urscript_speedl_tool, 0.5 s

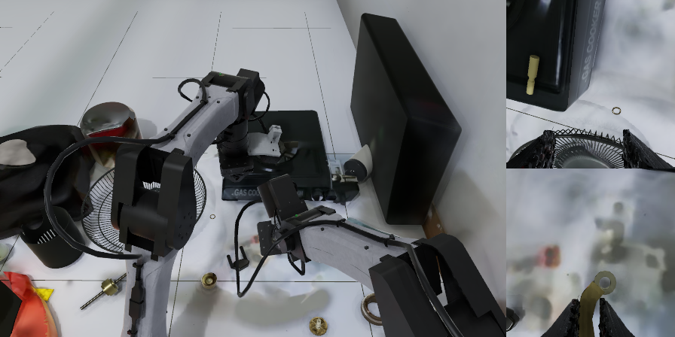R 55 679 456, -8 84 54, 99 -1 16, 15. L -41 601 582, -2 98 21, 17 21 -96, 46. Camera 745, 0 72 70, 100 0 0

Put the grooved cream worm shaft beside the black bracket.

speedl(in_tool([-0.028, -0.011, 0.049, 0.02, -0.01, -0.04]), a=5) # right
rq_move(255) # right
speedl(in_tool([0.020, -0.065, 0.021, 0.14, 0.06, 0.30]), a=5) # left
rq_move(129) # left
